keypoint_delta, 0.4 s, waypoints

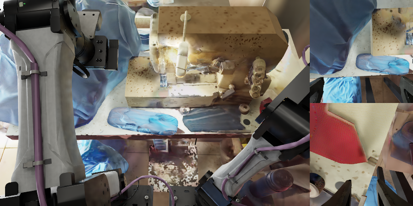R 378 674 314, -3 99 11, 21 11 -97, 29. L -159 386 362, 1 87 50, 100 2 -4, 90. Camera 714, -2 85 52, 100 2 0

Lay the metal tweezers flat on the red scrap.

R459491474492494513471499521 L500500500
